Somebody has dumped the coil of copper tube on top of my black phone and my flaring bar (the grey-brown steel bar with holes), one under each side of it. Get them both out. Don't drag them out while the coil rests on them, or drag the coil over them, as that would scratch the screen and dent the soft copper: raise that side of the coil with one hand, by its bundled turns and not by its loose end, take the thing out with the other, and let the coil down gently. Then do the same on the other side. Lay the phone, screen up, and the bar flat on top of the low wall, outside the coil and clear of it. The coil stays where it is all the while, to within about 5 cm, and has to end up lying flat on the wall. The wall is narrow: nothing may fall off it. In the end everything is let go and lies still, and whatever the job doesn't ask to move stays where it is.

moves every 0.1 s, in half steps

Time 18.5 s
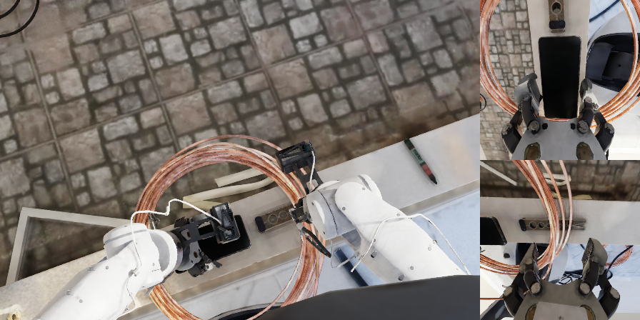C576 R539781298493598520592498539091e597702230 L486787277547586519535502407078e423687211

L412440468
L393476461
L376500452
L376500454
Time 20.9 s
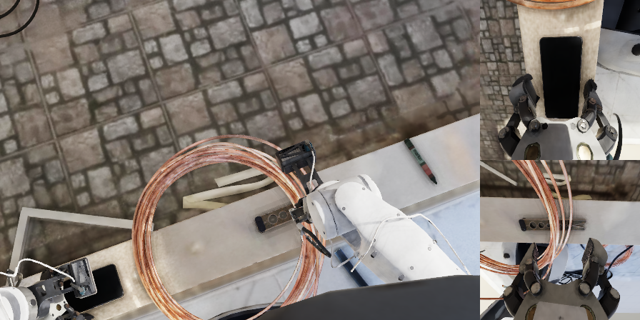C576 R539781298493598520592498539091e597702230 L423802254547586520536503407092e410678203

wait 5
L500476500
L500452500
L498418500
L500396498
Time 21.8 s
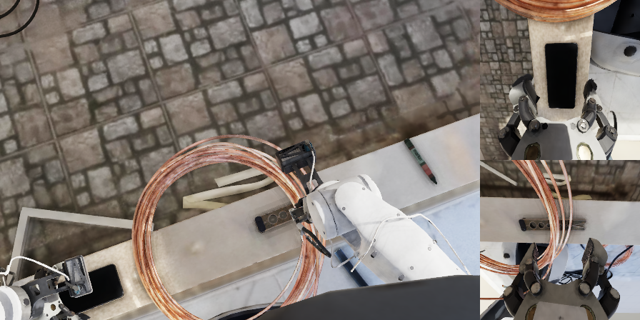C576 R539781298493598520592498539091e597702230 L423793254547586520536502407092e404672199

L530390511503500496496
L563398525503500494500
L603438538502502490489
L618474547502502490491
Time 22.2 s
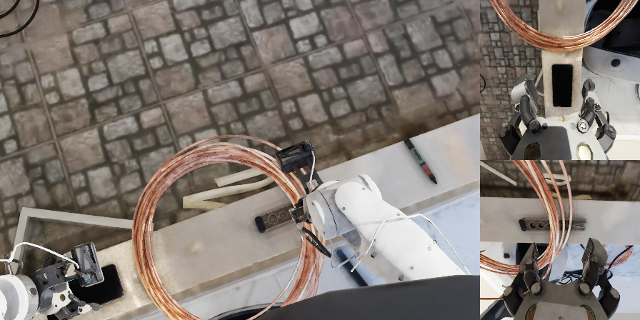C576 R539781298493598520592498539091e597702230 L433775258549585521537502407086e397662193

L629492553502500488487
L628492557504500489491
L626498557504500490489
L628500557504500489493
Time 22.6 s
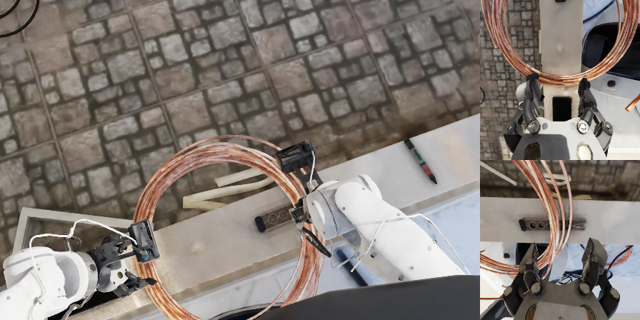C576 R539781298493598520592498539091e597702230 L459775268555581522536500407072e404672198

L627512553504498489494
L622524548502498490500
L621534541499500492500
L618538545501498492500
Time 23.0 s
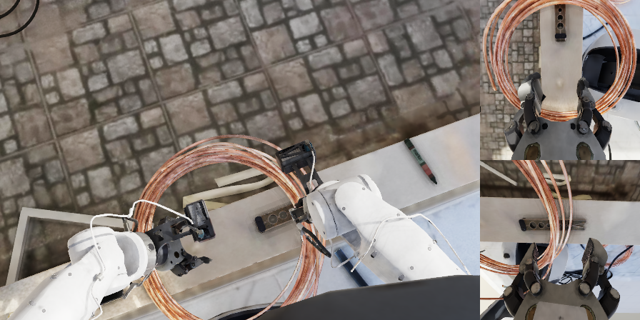C576 R539781298493598520592498539091e597702230 L487780279561576523537499407067e419685208

L605536539501498494500
L590532532501500494500
L561522525
L542516517
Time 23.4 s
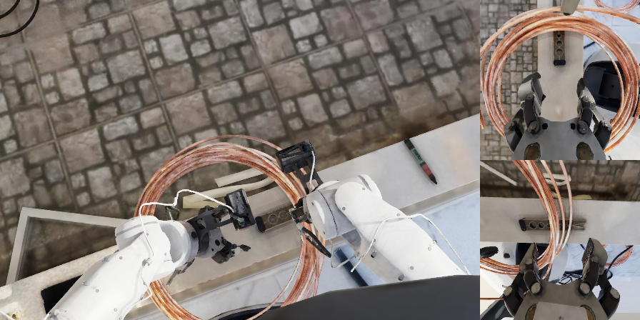C576 R539781298493598520592498539091e597702230 L503786285563574524537498407067e432691215

L519508509
L508502503
hold
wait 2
R501518506
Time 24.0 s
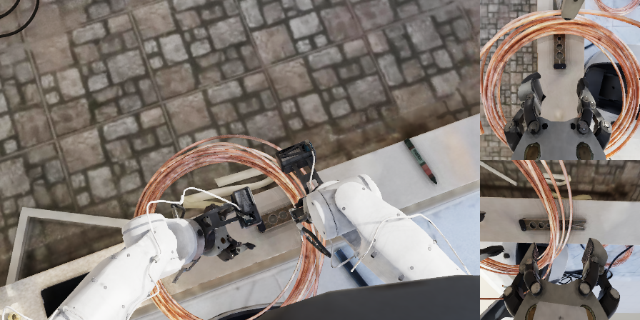C576 R539781298493598520592498539091e597702230 L505786285563574524537498407067e434691216

R502536513
R500554514
R497562516
R498554510
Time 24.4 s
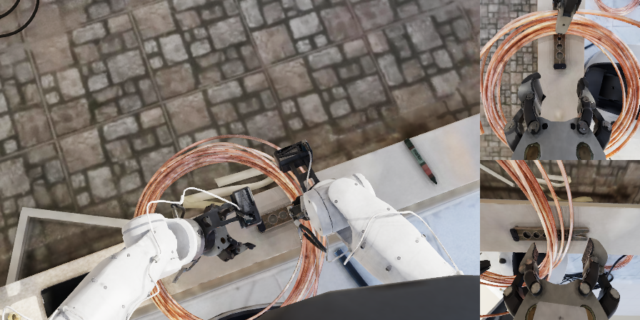C576 R539792301493598521592498539091e591702232 L505786286563574524537498407067e434691216

R499540506
R497526506
R497518504
R497508504498500500460
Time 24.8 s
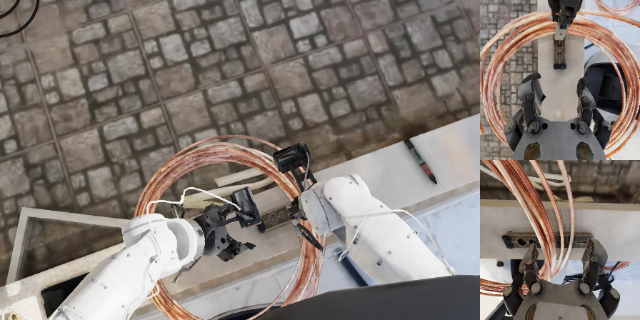C576 R539797302493598520592498539085e588702234 L505786286563574524537498407066e434691216

R500502502498500500460
R498498502500500500460
R498500500500500500460
R498500498500500500460
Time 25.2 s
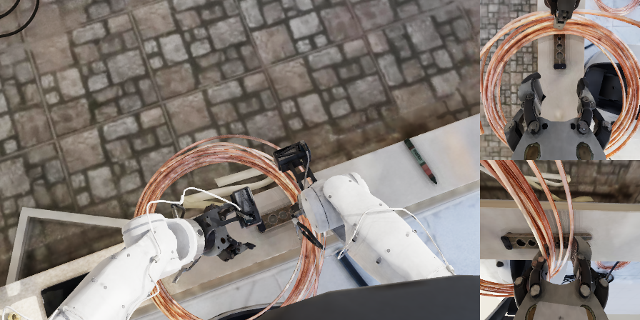C576 R539797302494598520592498539040e588702234 L505786286563574524537498407066e434691216

R496500497500500502461
R496500497500500502461
R496500497500500502461
R494496499 L506506503500498498500
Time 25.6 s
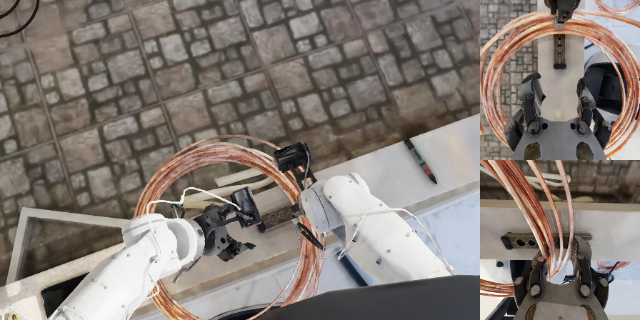C576 R539797302494598521592498539040e588702234 L505786286563574524537498407066e434691216

R492494499 L511512504
R490486500500500498490 L521518508
R487478502 L527520511
R485470505503498496490 L532524514500498500500
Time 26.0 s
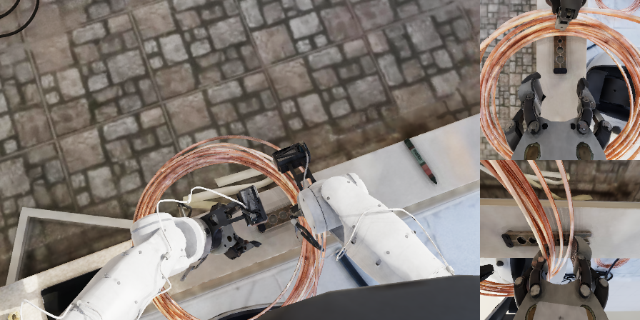C576 R539795301496598520592496539040e588702234 L509790287563573525539498408066e440692219

R487466504 L534526514
R489466506504498499490 L530524513
R491470506 L524522512500498500500
R493478507504500499490 L517516509
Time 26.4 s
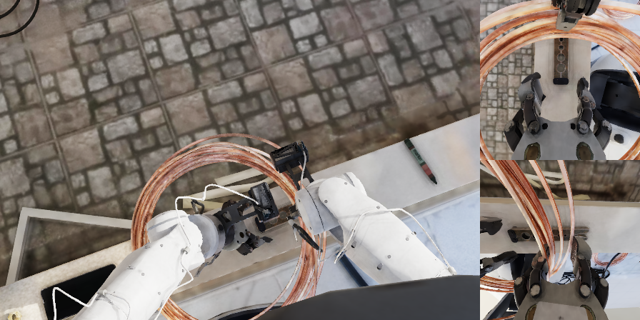C576 R538791301498598520592494539040e590702234 L514795290563573526540498408066e448693223

R495482507 L515510505
R495488507 L508504503
R495490507 L504500503
R495492507
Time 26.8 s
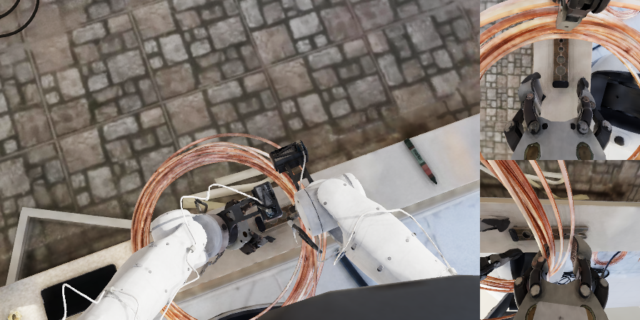C576 R538790300498598521592493539040e590702233 L515796290563573526540498408066e451693224

R494492509 L504498501
R494492509 L504498499
R494492509 L504498501
R494492509 L504498501
R494492509
R494492509 L504498499
R495492507 L504498499
R495494507 L504498501
R497496506
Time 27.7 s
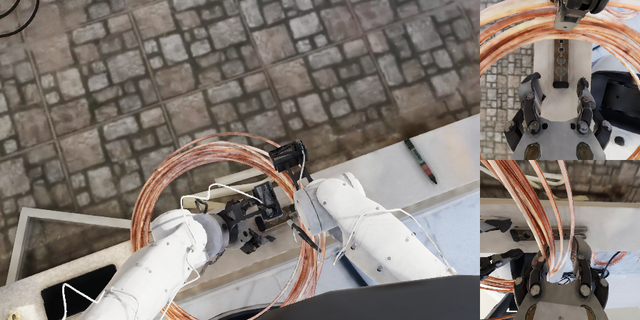C576 R538789301498598521592493539040e590702233 L515796290563573526540498408066e451693225

R497498504
R497498504
R498498502
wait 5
L506510501
L510520502
L508520501
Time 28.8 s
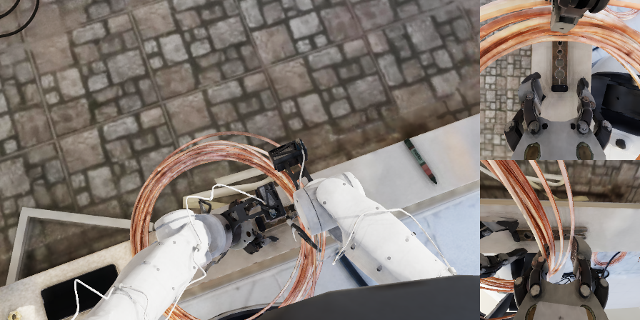C576 R538789301498598522592493539040e590702233 L517798290564573526540498408066e454692226

L504516503
L502512502
L502508502
L500504502500498500460
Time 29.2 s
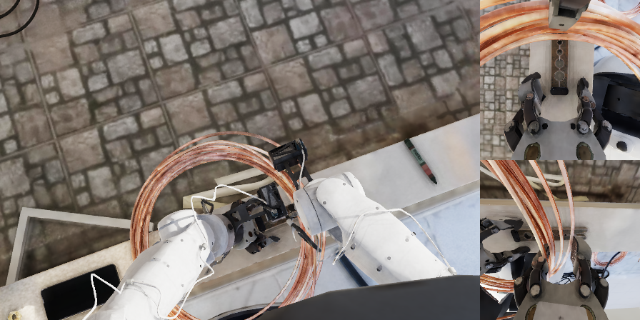C576 R538789301498598522592493539040e590702233 L518800291563573526540498408061e460691228

L498502502500498500460
L498502498500500500464
L498504498500500500483
L496504497498500502485
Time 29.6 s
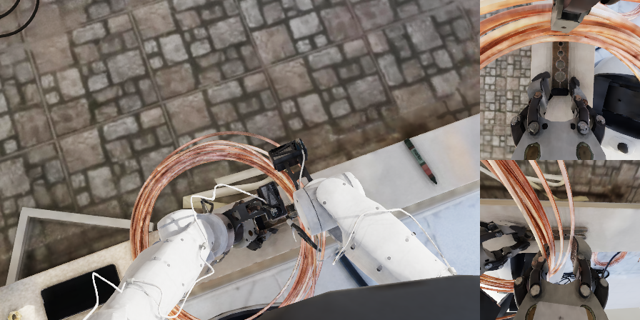C576 R538789301498598522592493539040e590702233 L518800291564572526540498408035e460691229

L496504497498500502485
L496504497500500502485
L496500497
L496496497
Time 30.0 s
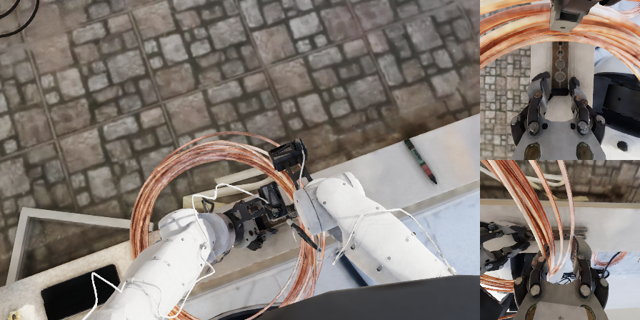C576 R538789301498598522592493539040e590702233 L518800291563573526539498408035e459692228

L487494492
L477494490
L459496481
L446496474
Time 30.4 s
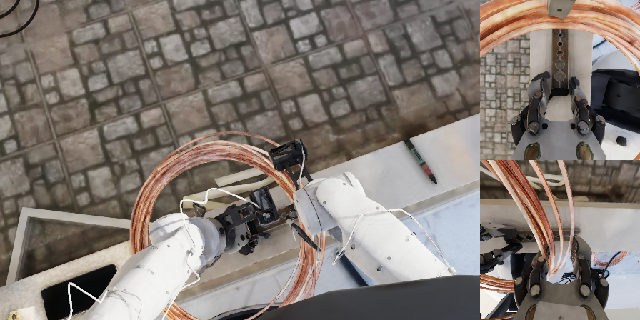C576 R538789301498598522592493539040e590702233 L512799288563573526539498408035e451693224

L429498465
L423498462500500498490
L420498460
L420498460500502500490
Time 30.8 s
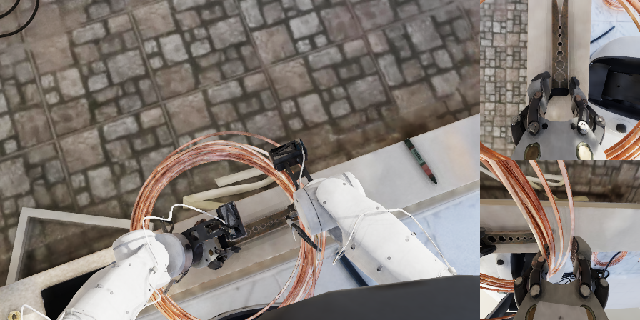C576 R538789301498598522592493539040e590702233 L497799280563573525539498408035e437692217

L435498466
L448500473
L467500482
L478502488
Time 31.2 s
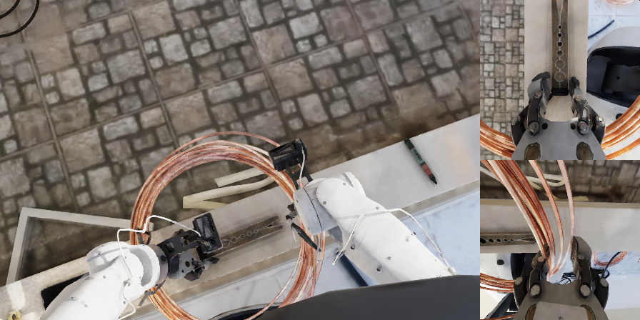C576 R538789301498598522592493539040e590702233 L487799276563573525538498408034e431691213

L489504494
L494506497
L496506497
hold
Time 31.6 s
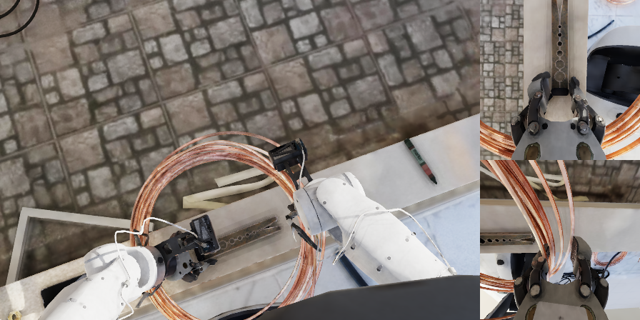C576 R538789301498598522592493539040e590702233 L487799275564573525538498408034e431691213

hold
hold
R502508500 L498502500500500500527
R502516500500500502490 L498502500500500500527
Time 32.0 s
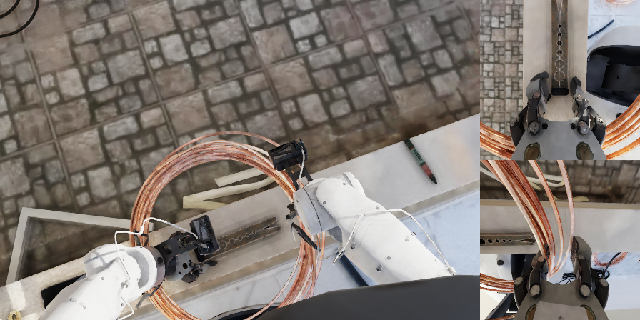C576 R538789302497597522592494539040e589702234 L487800275564573525538498408047e431691213

R504530499497500506490 L500500500500500500521
R506540499495500505490 L500498502500500500505
R509540497495500505490 L500474502
R509536497 L500450502
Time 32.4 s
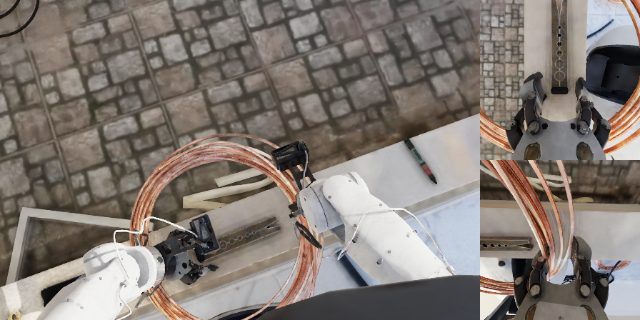C576 R538795302493598521592498539040e588702234 L486799275563574525538498408060e429690212

R509530495498500502490 L490416500
R509524495 L480396497
R509518495 L441400492
R509516495498500500490 L409412484
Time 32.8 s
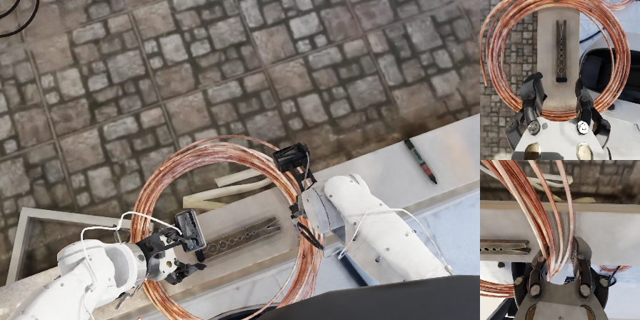C576 R538799302491597520592500539040e587702234 L478779274564573525538498408060e413681204

R509514495 L381428481
R509510495 L383432482
R509508495498500500540 L395444484
R509506495498498500540 L407452486
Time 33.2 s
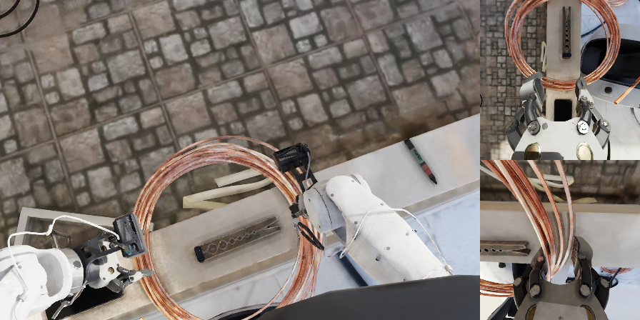C576 R538800303489597521592502538054e587702234 L457767270564573525538498408060e401668198

R511506494498498498540 L435464489
R514512488497498495525 L452474494
R515512486497500495511 L480486497
R515512486497500495505 L494494501
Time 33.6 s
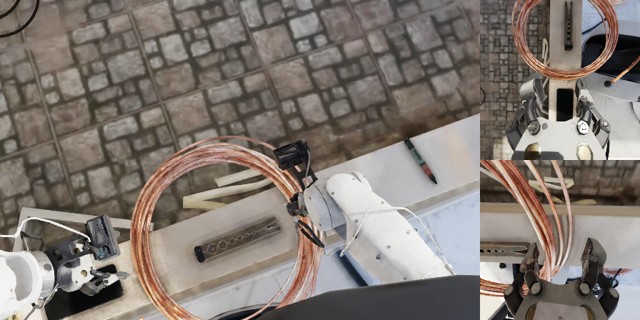C576 R538799304489597521592502538088e587702234 L449763269563573525538498408060e398663195

R516490480497498495500
R519468475495498495500
R513442470496492497500
R507428463498484498500
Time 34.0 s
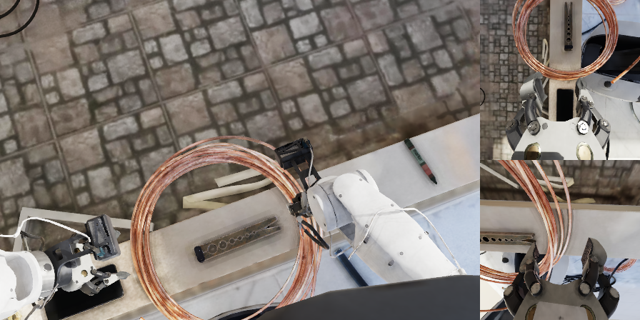C576 R538788301489597520591502541089e592702233 L449762269564573525538498408060e398663195

R475458457499460496495
R447494454499438496495
R437510452497430493492
R440510459499432494494 Le497492508
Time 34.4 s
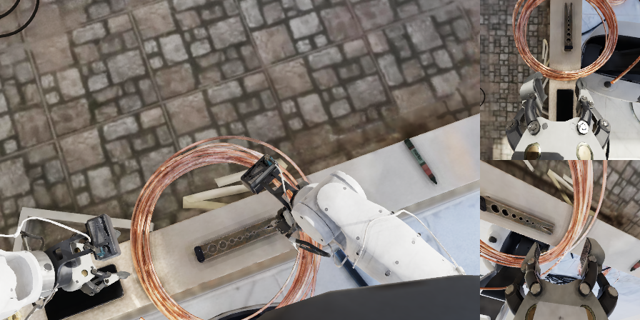C576 R527783295482597516571501570083e594701234 L449762269564573525538498408060e398663195

R440512459499432494492 Le497492508
R442512459499430494494
R442510461499430494492
R441510465501432494494
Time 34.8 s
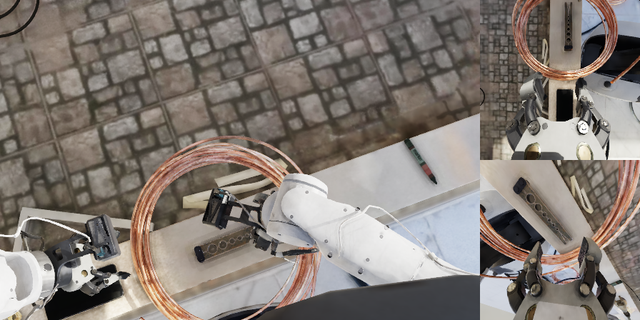C576 R509783287476597505522500597073e586699242 L449762269564573525538498408060e398662196

R443512466501432494492
R445514466501432494494
R473534479501440494500
R500552490501450494500
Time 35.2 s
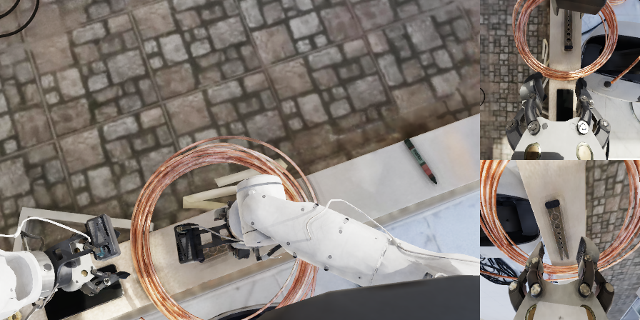C576 R496785281475597495477499597067e577695249 L449762269564573525538498408060e398662196

R525554498502466490500
R525542498502476490500
R521528498499486492500
R521520498499496494500
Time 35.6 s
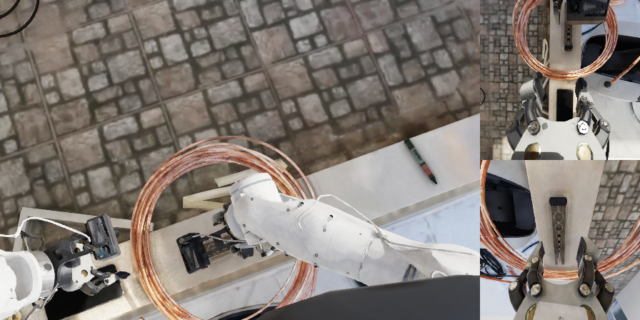C576 R497790281478597492463499593067e572693251 L449762269564573525538498408060e398662196

R520514500
R523514498
R523514498
R521514498
R521514498
R521514498
R521514498
R521514498
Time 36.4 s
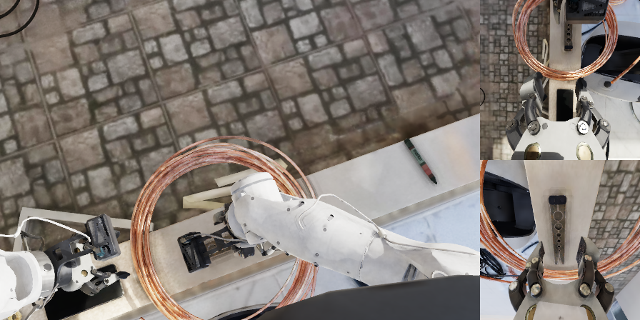C576 R497790281478597493463499593067e572693252 L449762269564573525538498408060e398662196

R517512497
R511508496
R507504497
R505504497
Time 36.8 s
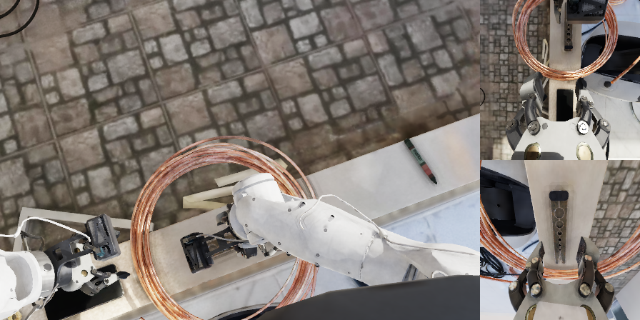C576 R499791281479598493463499593067e572693251 L449762269564573525538498408060e398662196

R505504497
R503502496
R503502496
R502502498
R502502498
R502502498
R502502498
R502502498
R502502498
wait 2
R501522496497500506500
R501542494496500510500
R506546499
R502540502
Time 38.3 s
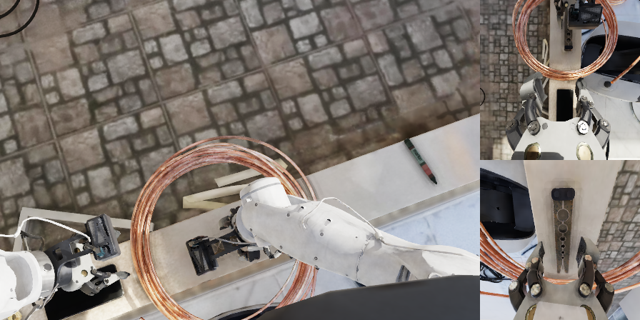C576 R499799280475596490463500593067e570693251 L449762269564573525538498408060e398662196

R497526504
R501518504
R499508506500500500460
R499502506500500500460
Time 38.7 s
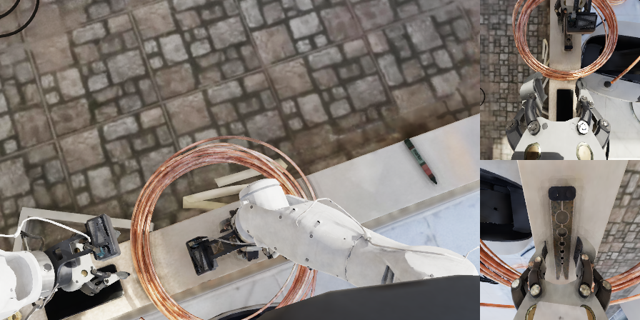C576 R499802280475596490463500593045e565692251 L449762269564573525538498408060e398662196

R502500502500500500464
R502500500500500500483
R502500500500500500485
R502500500500500500485
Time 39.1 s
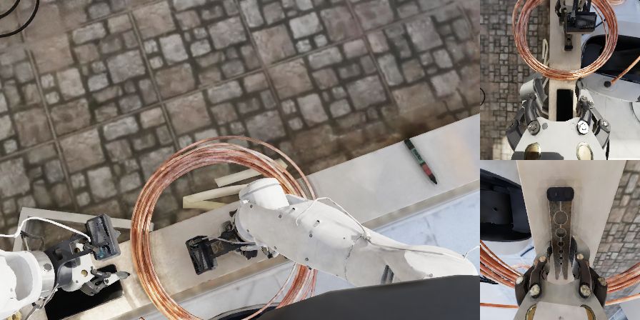C576 R499802280475596490463500593035e565692251 L449762269564573525538498408060e398662196

R502500500500500500485
hold
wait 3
R502490500
R502482500
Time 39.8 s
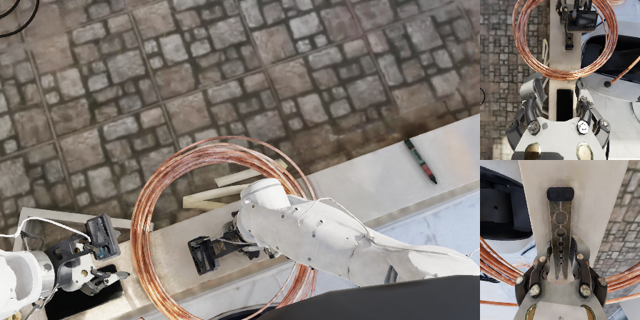C576 R501802280476597490463500593035e568692251 L449762269564573525538498408060e398662196

R495452503
R487424504
R498394510
R512376514
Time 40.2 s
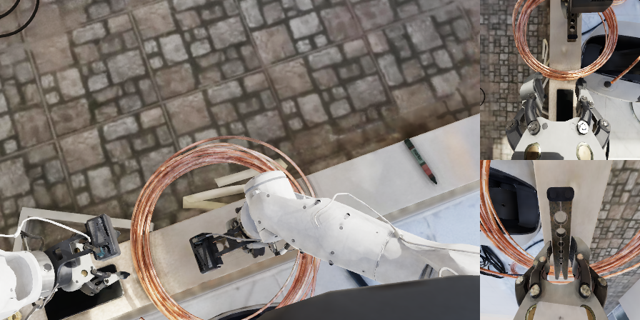C576 R504787280478597489463502593035e580693252 L449762269564573525538498408060e398662196

R553412534503502505490e595478527
R585454549503502507490e598464533
R621486562
R621490562
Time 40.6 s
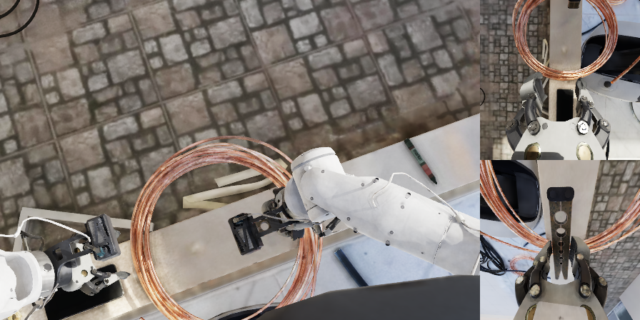C576 R523779288476596490464501593035e599688256 L449762269564573525538498408060e398662196

R612490556
R614490558
R615490561e561446521
R615490563502504500490e555442524
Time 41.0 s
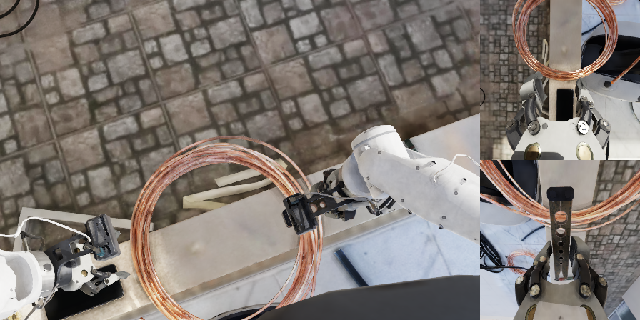C576 R546779297474596489464501593035e612681257 L449762269564573525538498408060e398662196

R620492566
R623492564
R599526550
R576560542e471494525
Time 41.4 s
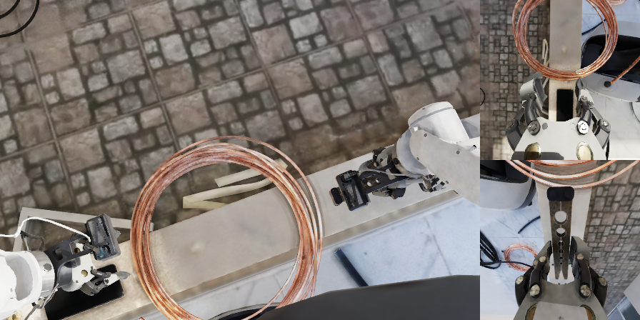C576 R568783308475596491465500594035e616675259 L449762269564573525538498408060e398662196

R529580517e443514526
R500578510
R483560505
R484548499
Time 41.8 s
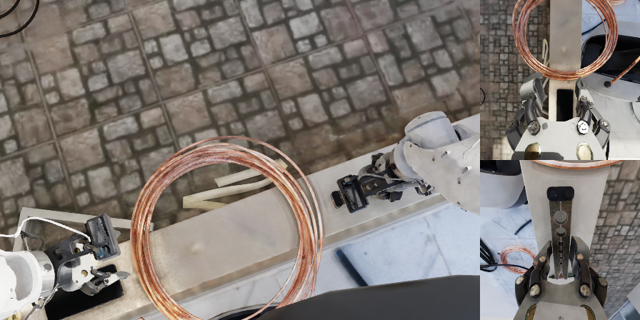C576 R570797308475596490464500593035e604680262 L449762269564573525538498408060e398662196

R493532503
R495522503
R493512505
R493506505
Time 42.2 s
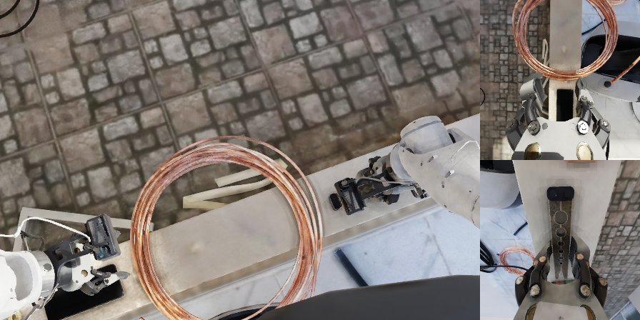C576 R570802308476596490465500594035e597682262 L449762269564573525538498408060e398662196

R493500505502502502524
R493498505502502502525
R495498503502500500519
R496500501
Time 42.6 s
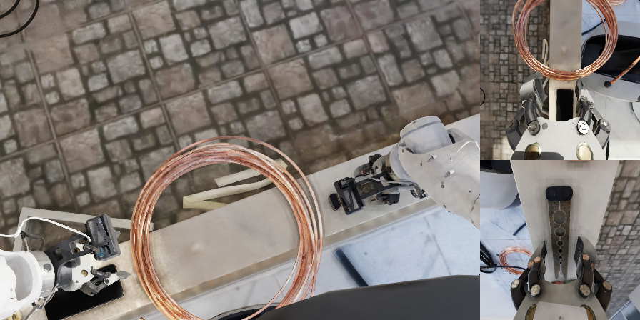C576 R570802309476597491465500594057e597682262 L449762269564573525538498408060e398662196

R494498501
R493498503
R495500503
R496500501
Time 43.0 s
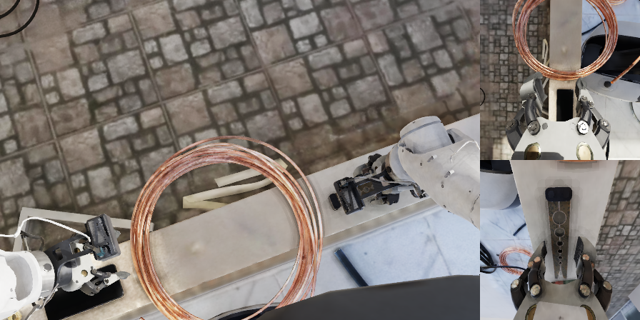C576 R570802309475597491465500594057e597682262 L449762269564573525538498408060e398662196

R496500501
R496500501
R496498501
R496498501
R496500501
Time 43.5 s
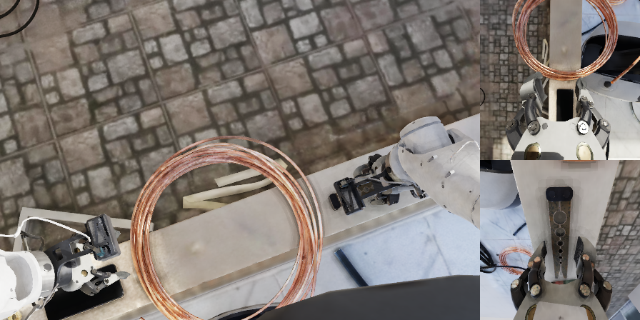C576 R570802309476597491465500594057e598682262 L449762269564573525538498408060e398662196

R495500503
R496500501
R496500501
R496500501
R496500501
R496500501
R496500501
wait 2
R498482502
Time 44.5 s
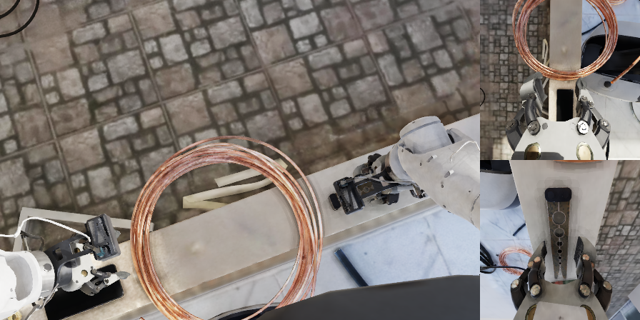C576 R569801309476597491465500594057e599682262 L449762269564573525538498408060e398662196

R502464502
R503436507
R505420509
R502416511
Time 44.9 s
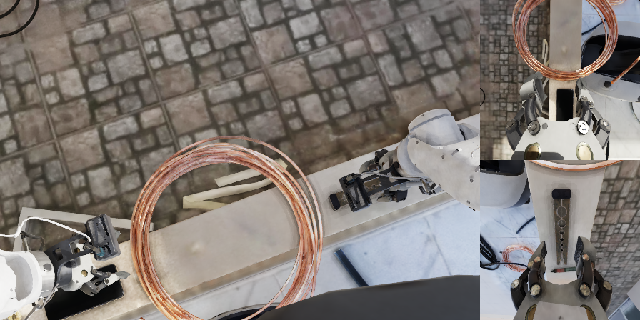C576 R571792308476597491465500594057e610677262 L449762269564573525538498408060e398662196

R502422511
R501442508e535458510
R501458508e520462514
R503480505
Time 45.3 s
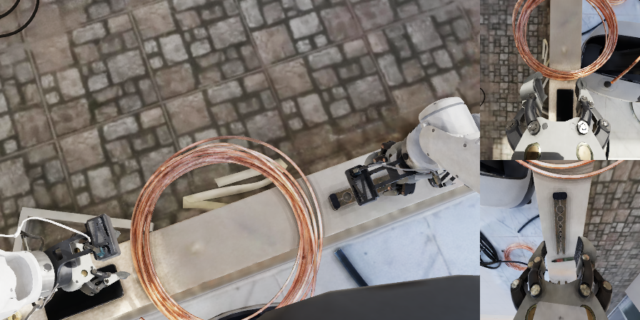C576 R571780310475596491465499594057e618669263 L449762269564573525538498408060e398662196

R501492504
hold
hold
hold
